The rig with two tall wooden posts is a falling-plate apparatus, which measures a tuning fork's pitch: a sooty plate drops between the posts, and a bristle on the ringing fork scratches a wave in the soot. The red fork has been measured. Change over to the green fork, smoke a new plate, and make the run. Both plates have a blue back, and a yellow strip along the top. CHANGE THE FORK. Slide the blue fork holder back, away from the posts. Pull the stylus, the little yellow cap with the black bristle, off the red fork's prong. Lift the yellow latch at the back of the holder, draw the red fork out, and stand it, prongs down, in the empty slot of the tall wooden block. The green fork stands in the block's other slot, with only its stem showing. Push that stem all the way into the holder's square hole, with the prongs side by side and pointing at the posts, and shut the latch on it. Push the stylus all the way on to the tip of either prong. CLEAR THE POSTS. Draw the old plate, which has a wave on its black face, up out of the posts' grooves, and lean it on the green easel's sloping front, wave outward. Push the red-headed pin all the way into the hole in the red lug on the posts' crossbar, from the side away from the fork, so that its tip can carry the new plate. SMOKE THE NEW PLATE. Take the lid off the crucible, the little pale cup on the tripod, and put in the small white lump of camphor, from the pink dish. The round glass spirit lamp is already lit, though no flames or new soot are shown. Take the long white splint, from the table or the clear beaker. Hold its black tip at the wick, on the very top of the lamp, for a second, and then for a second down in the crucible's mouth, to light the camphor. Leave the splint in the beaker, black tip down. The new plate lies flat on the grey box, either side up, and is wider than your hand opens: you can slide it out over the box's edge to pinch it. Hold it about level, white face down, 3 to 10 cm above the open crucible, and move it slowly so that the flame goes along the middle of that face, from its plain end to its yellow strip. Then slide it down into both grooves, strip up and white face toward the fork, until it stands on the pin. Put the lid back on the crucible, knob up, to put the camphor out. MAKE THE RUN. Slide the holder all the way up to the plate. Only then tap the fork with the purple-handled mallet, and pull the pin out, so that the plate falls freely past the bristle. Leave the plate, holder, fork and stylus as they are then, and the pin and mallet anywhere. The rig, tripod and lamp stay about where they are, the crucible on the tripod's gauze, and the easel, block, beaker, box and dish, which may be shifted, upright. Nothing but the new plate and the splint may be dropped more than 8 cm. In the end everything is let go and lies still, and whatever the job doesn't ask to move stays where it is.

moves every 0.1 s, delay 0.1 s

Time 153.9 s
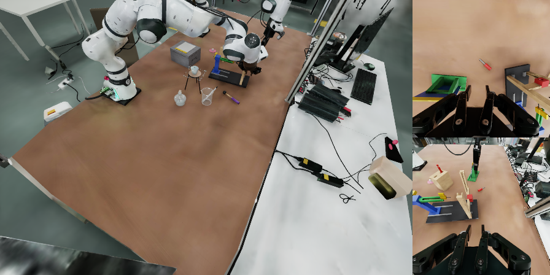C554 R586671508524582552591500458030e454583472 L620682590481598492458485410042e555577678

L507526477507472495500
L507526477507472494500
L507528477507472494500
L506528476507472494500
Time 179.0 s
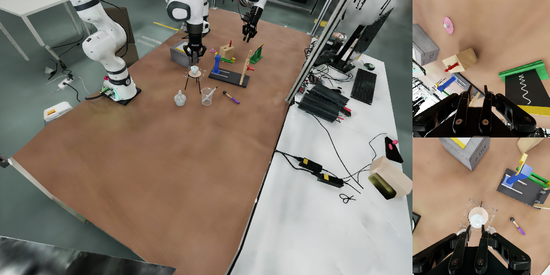C554 R499661516501600500600499508030e391543503 L594679626475585453591537518033e534548709

R502501501 L481502524508513486500
R502501501 L477502524508514486500
R502501501 L474502525508516485500
R502501502 L478502521507514487500
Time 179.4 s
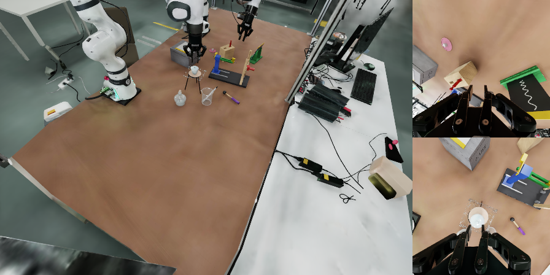C554 R499661516501600500600499507030e391543503 L586682635479590463596525508033e526546712

R502501502 L474502520508515487500
R502501502 L472503519508516487500
R502501502 L475502515507515488500
R502501502 L471503514507515488500
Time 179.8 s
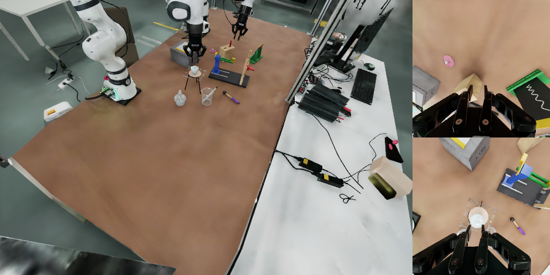C554 R499661516501600500600499507030e391543503 L577685641483594472598517497033e520544714

R502501502 L469503514508516487500
R502501502 L471503512508515488500
R502501502 L467503508507514489500
R502501502 L465504504507513489500
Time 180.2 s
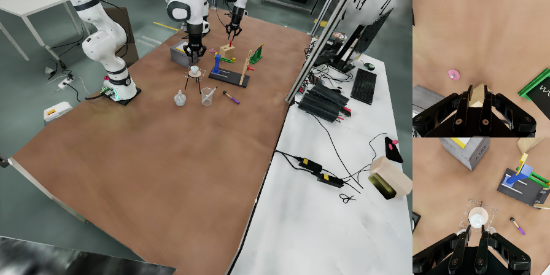C554 R499661516501600500600500507030e391543503 L567689647487597482598510482033e514543716

R502501502 L465504501507512490500
R501501501 L463505496506511490500
R501500501 L462505491505511491500
L462506488505510492500
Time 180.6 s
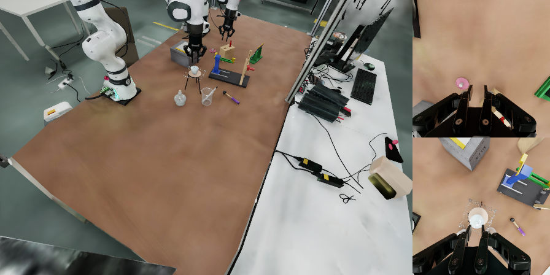C554 R499662516500600501600500508030e391543503 L553693650492599492595505469033e508543717

L470503487503508493500
L475502486502507494500
L479501486502506494500
L481501486502505495500
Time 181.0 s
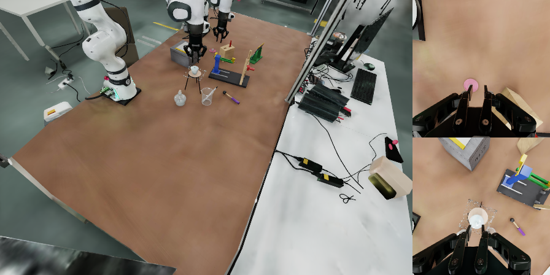C554 R500661516500600501600500508030e392543503 L545696650495600497593504463033e506543716

L482500484501504496500
L484500483500504496500
L487500483500504496500
L488500484499503497500
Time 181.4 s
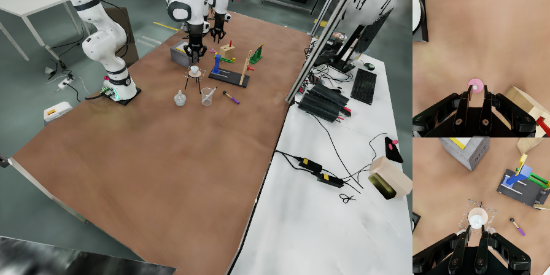C554 R500661516500600501600500508030e392543503 L540697649497600500591502459033e505543716

L489500483499503497500
L489501483499502498500
L488501483499502498500
L490501482
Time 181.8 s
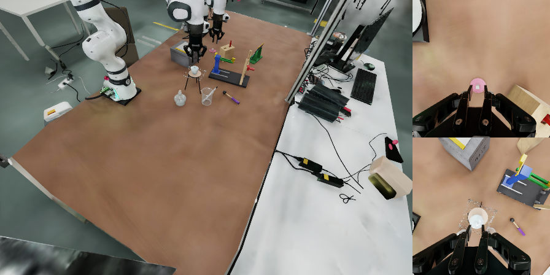C554 R500661516500600501600500508030e392543503 L538698650499600501591502458033e504543716

L492500482
L494500482
L495500483
L495500483
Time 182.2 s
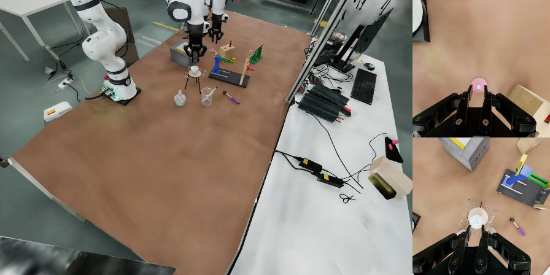C554 R500661516500600501600500508030e392543503 L537698649499600501590501457033e504543716

L495500483
L494500484
L495500487
L498500490
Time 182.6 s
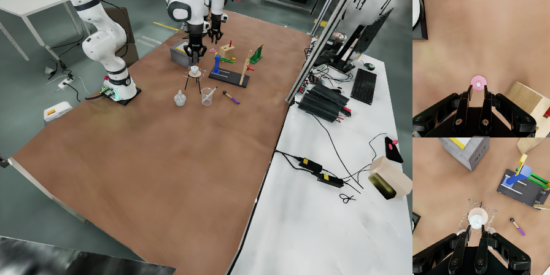C554 R500661516500600501600500508030e392543503 L535698647501600500590499457033e505543715

L500500494
L502500498
L502500500
L503499502
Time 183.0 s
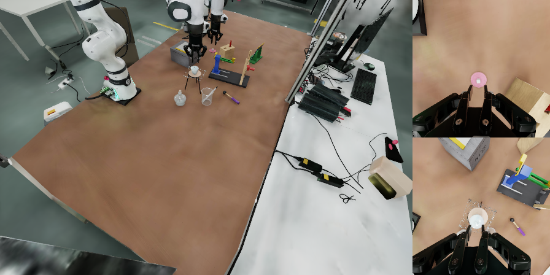C554 R500661516500600501600500507030e392543503 L535698645499600499590500457033e506543714

L502499502
L502499502
L501499502
L501499502
L501499501
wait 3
R498509500
R498515500
R498520500
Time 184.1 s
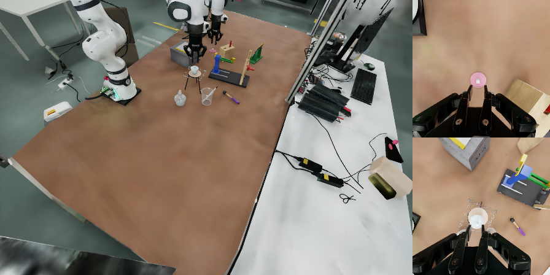C554 R499662516500600501600500508030e392543503 L535698645499600500590500457033e506543714

R499521501
R501520502
R503519502
R504518502
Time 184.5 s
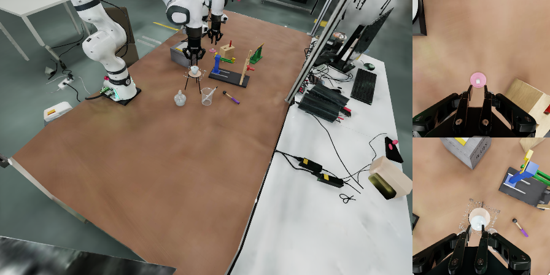C554 R498667516500600501600500508030e393543503 L535698645499600500590500457033e506543714

R504517502
R504516502
R504515502
R504514502
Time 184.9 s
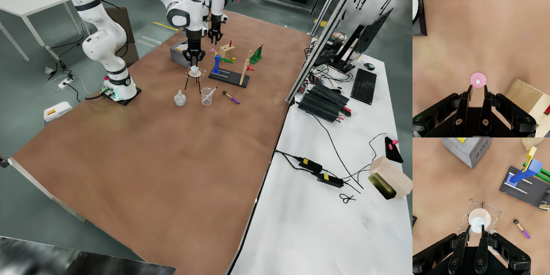C554 R498669516500600501600500507030e394543502 L535698645499600500590500457033e506543714

R504512502
R504510502
R504508502
R504507502
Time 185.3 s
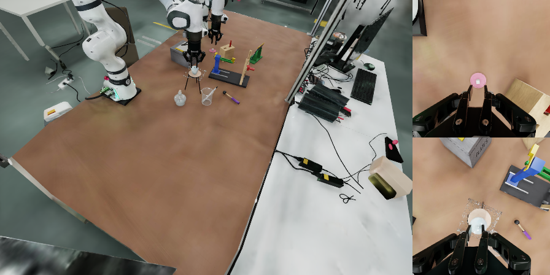C554 R498670516500600501600500507030e396543501 L535698645499600500590500457033e506543714

R503506502
R502504501
R502502500
hold
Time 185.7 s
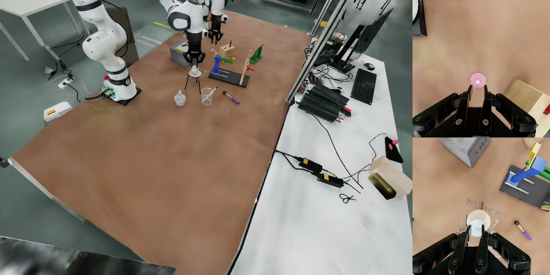C554 R499672517501600501600499508030e397544501 L536698645500600500590500457033e506543714

hold
hold
hold
R501500499500500501471
R501500499500500501471
